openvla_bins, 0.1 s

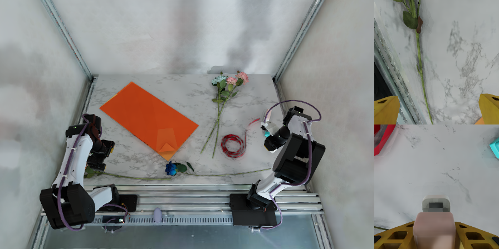R 402 102 979, -10 48 87, 85 -42 33, 26. L -347 151 886, -1 51 86, 18 -84 51, 69. Camera 967, 1 -51 -86

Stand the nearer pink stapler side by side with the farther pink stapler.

127 119 133 128 133 137 0 128 128 128 128 128 128 191
